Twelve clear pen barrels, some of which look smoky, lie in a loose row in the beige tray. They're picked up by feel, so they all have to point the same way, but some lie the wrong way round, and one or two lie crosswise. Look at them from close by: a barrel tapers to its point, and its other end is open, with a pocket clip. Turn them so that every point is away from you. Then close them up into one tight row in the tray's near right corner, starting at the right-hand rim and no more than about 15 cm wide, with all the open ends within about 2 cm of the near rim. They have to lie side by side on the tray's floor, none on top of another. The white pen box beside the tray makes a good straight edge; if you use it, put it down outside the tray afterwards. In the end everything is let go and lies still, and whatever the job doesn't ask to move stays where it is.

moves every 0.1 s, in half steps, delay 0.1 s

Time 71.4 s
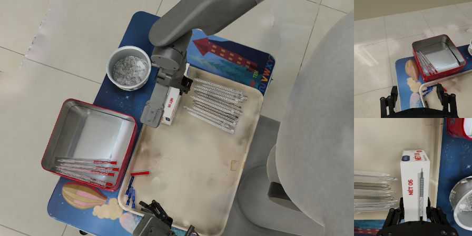C575 R500765342500600500405501532034e563667379 L479722258429555543552501585070e587654189

R499506498
R498506501
R498508501
R500508500
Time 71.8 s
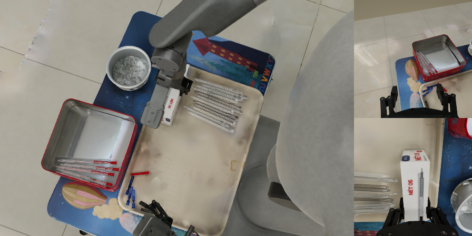C575 R500766341501600499405501532034e563668379 L479722258429555543552501585070e587654189

R500500500
R500500500
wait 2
R506500499
R512498497
R525500493
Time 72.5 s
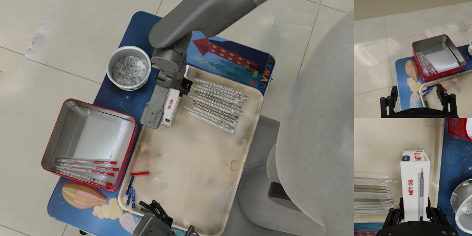C575 R500766341500600499405501532034e564668379 L479722258429555543552501585070e587654189

R534500489
R540502486
R534502489
R525502493
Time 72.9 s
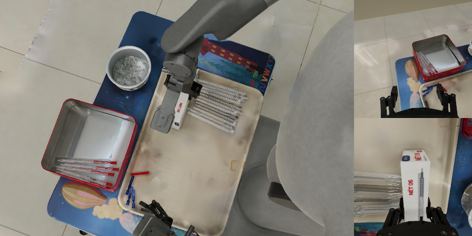C575 R507766338500600499405500532034e568668380 L479722258429555543552501585070e587654189

R519500494
R517500494
R518502496
R518502496
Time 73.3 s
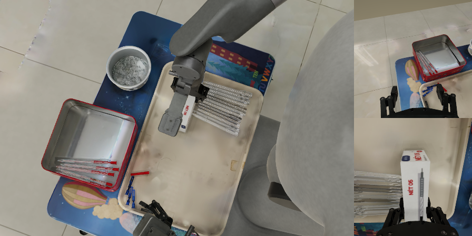C575 R510766337500600499405500532034e570668381 L479722258429555543552501585070e587654189

R514500498
R514500496
R514500496e517508494
R512502497e515508493
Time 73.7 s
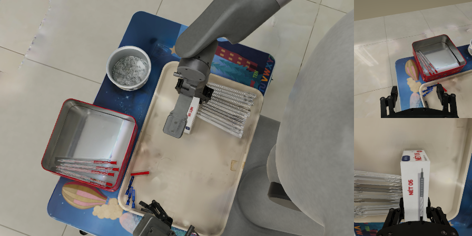C575 R512766336500600500405500532034e571668381 L479722258429555543552501585070e587654189

R506502495
hold
hold
hold
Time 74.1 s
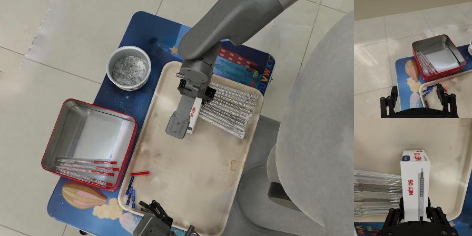C575 R514766336500600500405500532034e573669380 L479722258429555543552501585070e587654189

hold
R502500499500498500490
R502500499500494500490
R503500501
R503498503
hold
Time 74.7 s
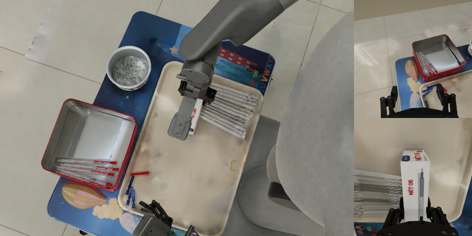C575 R514766335500600499405501530034e573669380 L479722258429555543552501585070e587654189

hold
R496498506
R491496509
R488484508
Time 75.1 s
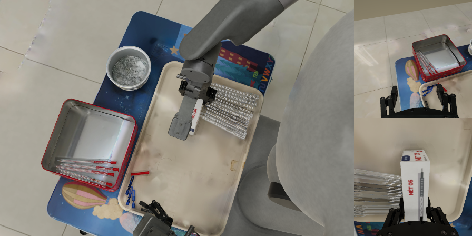C575 R514765336501600499404501530034e573668381 L479722258429555543552501585070e587654189

R491470504
R493468503
R494472505
R495484522501484502490
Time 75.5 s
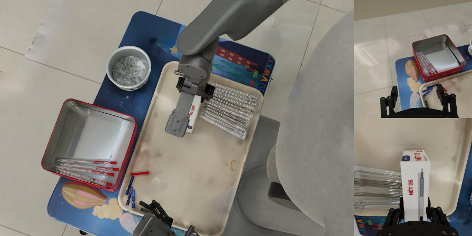C575 R513760336501600499404501530034e572666383 L479722258429555543552501585070e587654189

R496494539501468502490
R497500552503464501490
R497500552503464501490
R497500552503466501490
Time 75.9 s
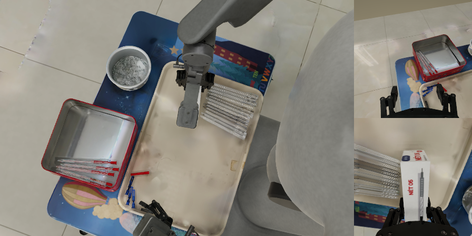C575 R512759342500600499400500507034e572662387 L479722258429555543552501585070e587654189

R497500552503466501490
R497500552502466499490
R499500551502466499490
R496500550503466501490
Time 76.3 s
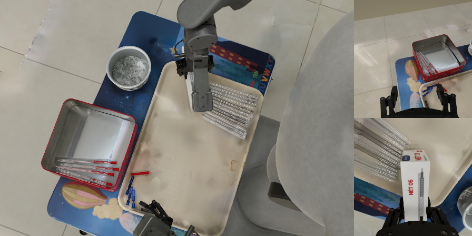C575 R512760352501600499403500478034e572656392 L479722258429555543552501585070e587654189

R496500550503466501490e493468519
R496500550503466501490e493468519
R495498553503464501490
R495500553503464501490
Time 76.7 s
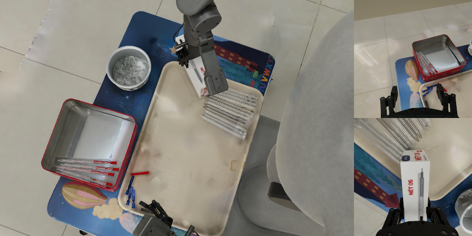C575 R512760361500600499412500452034e571651395 L479722258429555543552501585070e587654189

R495500553503466501490
R496500550500466500490
R496500550500466500490
R497500552503466501490
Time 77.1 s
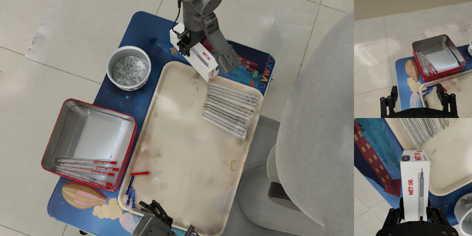C575 R512760369500600499426500433034e571647397 L479722258429555543552501585070e587654189

R496498550503466501490
R498498549502466499490
R497500547502470499490
R497500532501482502490
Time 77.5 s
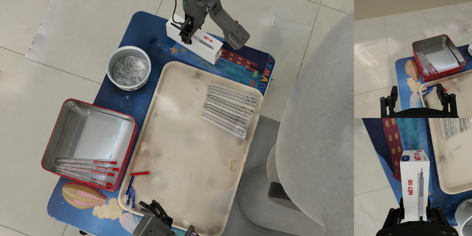C575 R512761378501600500448500414033e571645399 L479722258429555543552501585070e587654189

R498510514
R499518507
R501520502
R503518501
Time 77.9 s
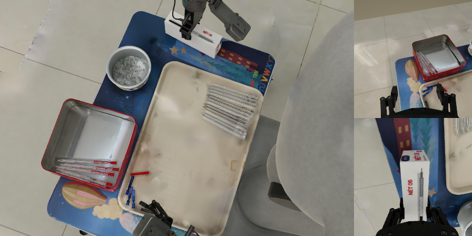C575 R511763380500600500450500413033e570645398 L479722258429555543552501585070e587654189

R500512500
R501512502
R501514502
R503516501
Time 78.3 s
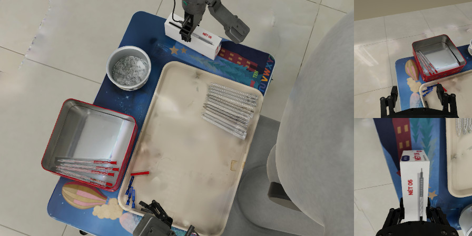C575 R511765380500600500450500413033e569646398 L479722258429555543552501585070e587654189

R500512500
R500508500
R501504502
hold
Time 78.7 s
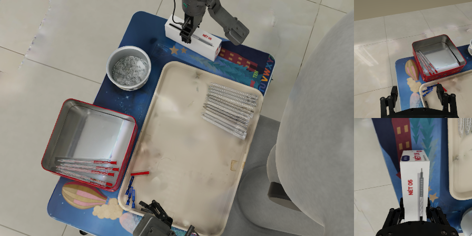C575 R511767380500600500450500413033e569647397 L479722258429555543552501585070e587654189

hold
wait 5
R501502502500500500527
R501502502500500500527
R503502501502500499520
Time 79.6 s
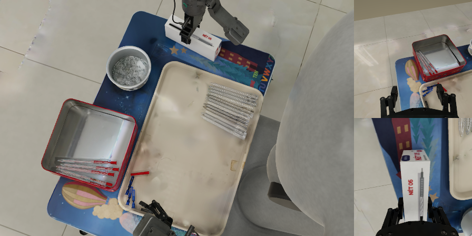C575 R511767380499600500450500413054e569647397 L479722258429555543552501585070e587654189

R502502499502500499505
hold
hold
hold
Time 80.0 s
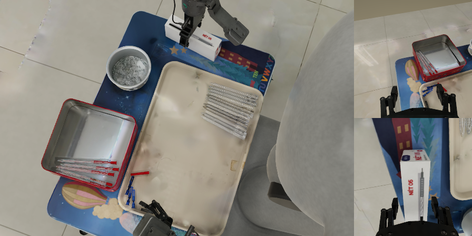C575 R511767380500600501450500413059e569646398 L479722258429555543552501585070e587654189

R502470499
R502440499
R492408506
R492394506
R489432505
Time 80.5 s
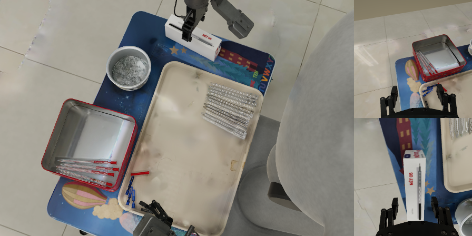C575 R513754380501600500450501413059e572641400 L479722258429555543552501585070e587654189

R491476504
R497496503
R497496503
R497496503
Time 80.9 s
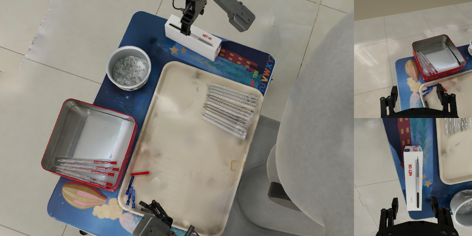C575 R512749380500600500450500413059e575638402 L479722258429555543552501585070e587654189

R497496503
R497498503
R497498503
R497498503
R497498503
R497498503
R497498503
R497498503
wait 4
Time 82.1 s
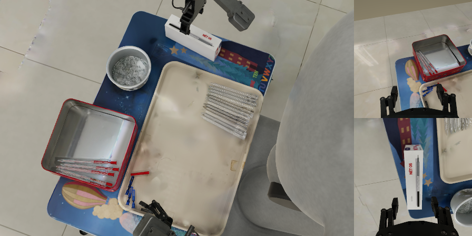C575 R512749380500600501450501413059e575638402 L479722258429555543552501585070e587654189

hold
hold
hold
hold
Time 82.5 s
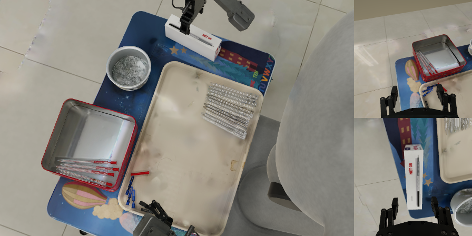C575 R512749380500600501450501413059e575638402 L479722258429555543552501585070e587654189

hold
hold
hold
hold
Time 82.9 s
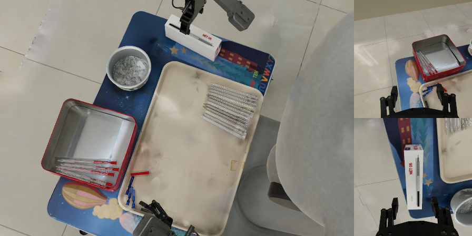C575 R512749380500600501450501413059e575638402 L479722258429555543552501585070e587654189

done
